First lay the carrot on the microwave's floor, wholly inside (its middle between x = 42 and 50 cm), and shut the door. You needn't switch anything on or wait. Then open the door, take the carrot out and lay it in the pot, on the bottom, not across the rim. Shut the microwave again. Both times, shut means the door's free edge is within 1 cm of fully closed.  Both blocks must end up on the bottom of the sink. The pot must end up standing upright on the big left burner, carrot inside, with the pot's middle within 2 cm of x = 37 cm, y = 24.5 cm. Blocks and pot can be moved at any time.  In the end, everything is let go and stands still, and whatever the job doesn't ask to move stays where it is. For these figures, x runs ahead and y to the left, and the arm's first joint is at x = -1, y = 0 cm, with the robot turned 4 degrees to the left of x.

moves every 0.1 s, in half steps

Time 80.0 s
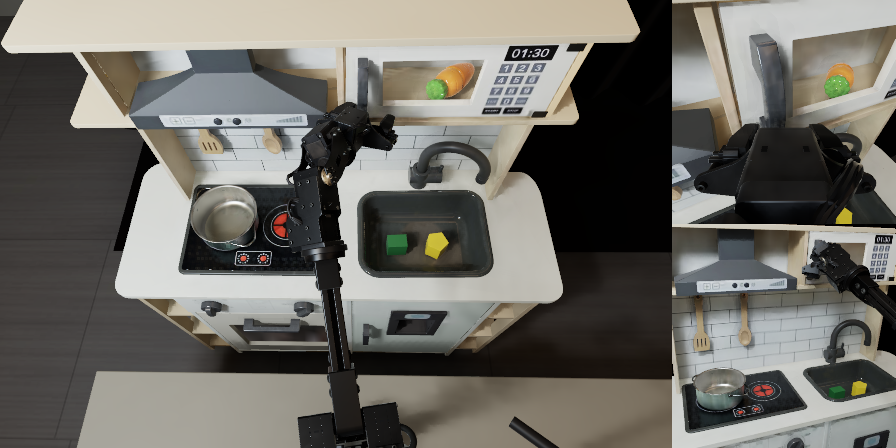C563 R504614344539537584409501542044

R504506514
R505506511
R505504511
R505504511
R505506511
R503506512
R503504512
R505506511
R505504511
R503506512
R505504511
R494486492501498502500
R483466470503496501500
R479464481500496500486
R474470496496494500486
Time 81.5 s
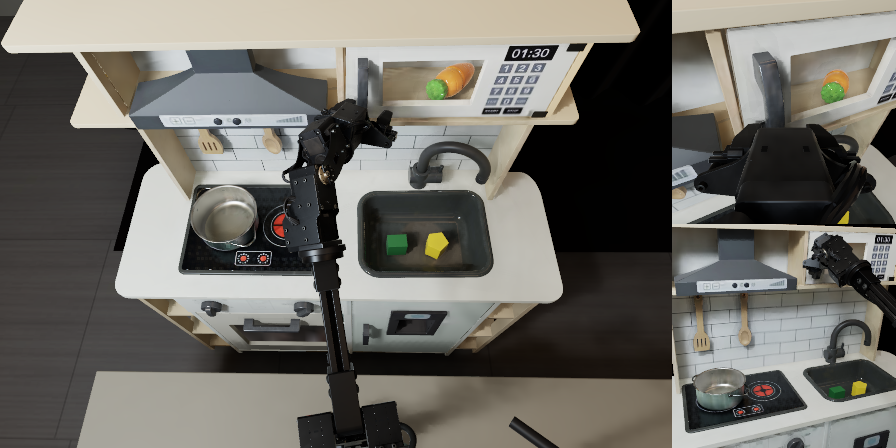C563 R503608341539537584409501542035

R482478510498494501492
R499490518
R501504517496498500469
R499508509496500500469
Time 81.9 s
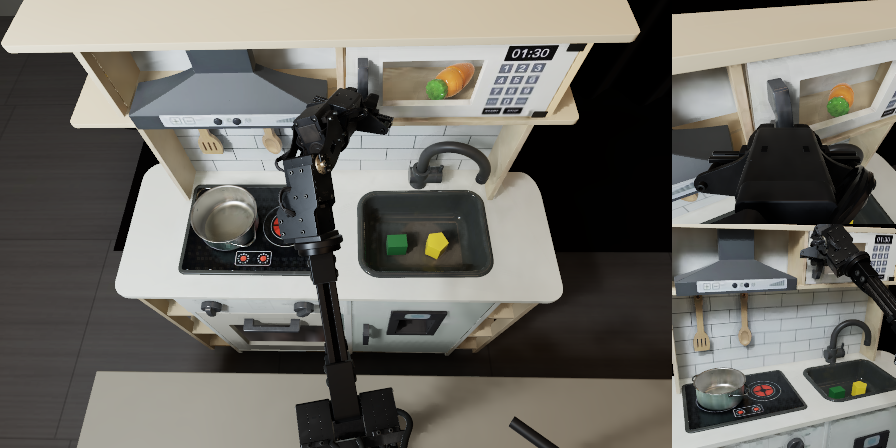C563 R502605343536536586408500539016

R501506502496502500483
R499504503497500499485
R499506503497500499484
R499506503497500499484
R499506503
R498504501
R499506503
R499506503
R499504503
R501504502
R499506503
R498504501
R498504501
R499504503
R499504503
R501506502
R501506502
R503500472500502500490
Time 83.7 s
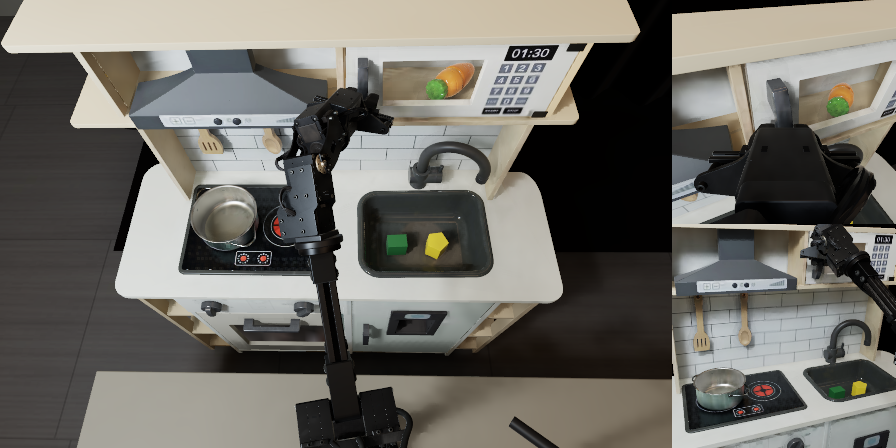C563 R502605343536536586408500539016

R506492443
R512500430
R517502421
R524500418
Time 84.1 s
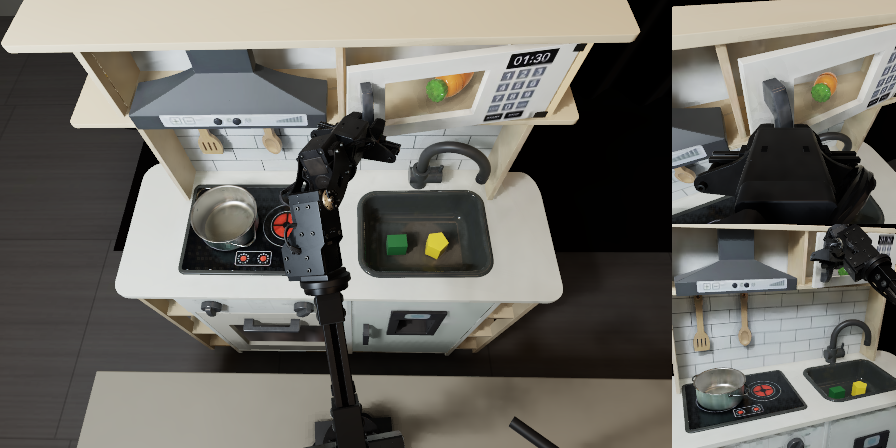C563 R504605331535537586407500538017

R528500418
R534500421
R538500421
R544500425502502499490
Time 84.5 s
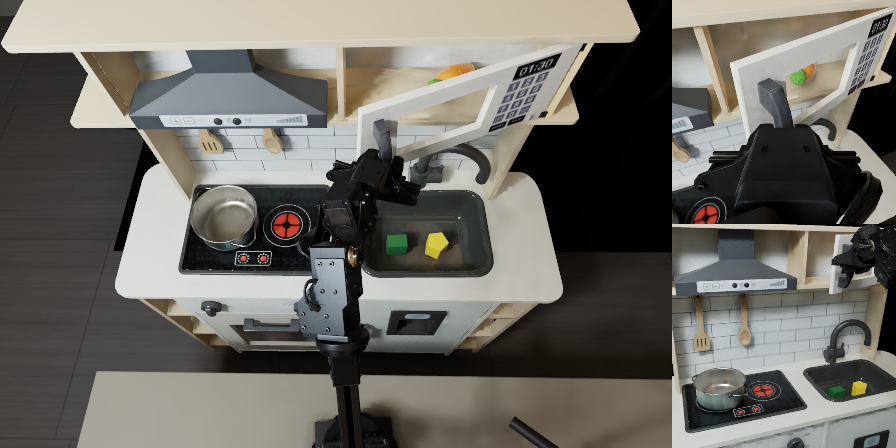C563 R508606318532537587406499535018

R545500431
R538500447501506497490
R535498455501504497490
R536500461
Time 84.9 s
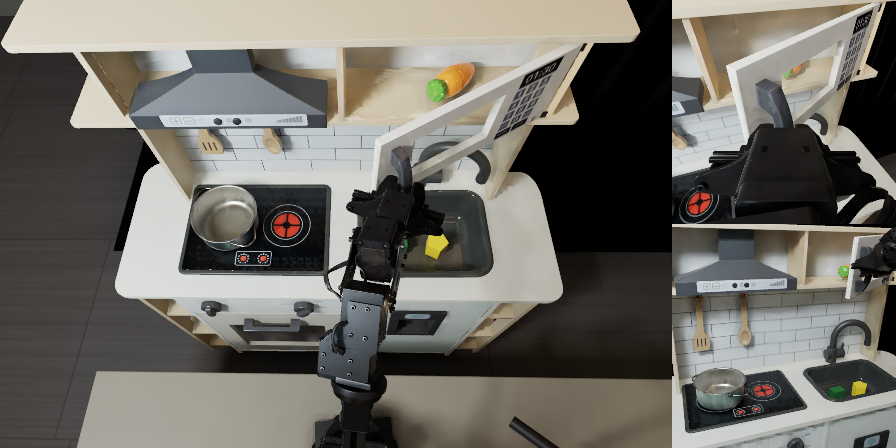C563 R513606310529537588405498532018

R536500463499506498490
R532500467498506496490
R529500472500508496490
R527502477498508496490
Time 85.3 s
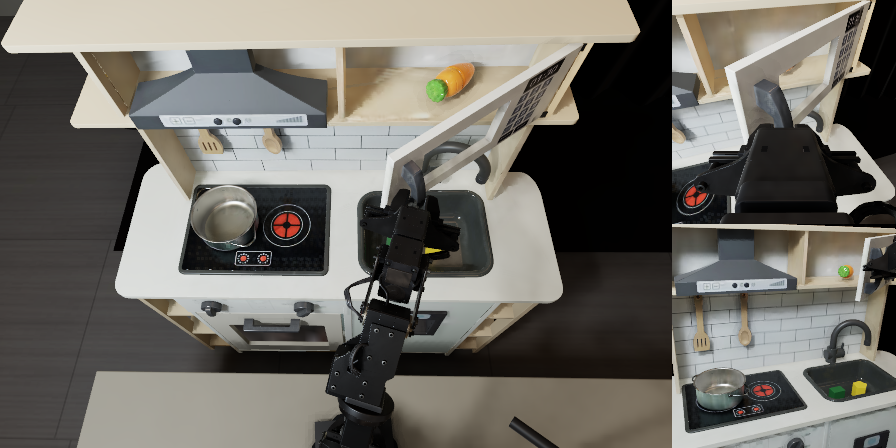C563 R516606306527537589405498530018

R527500477498508496490
R526500478498508496490
R527500477498508496490
R526502478498506496490
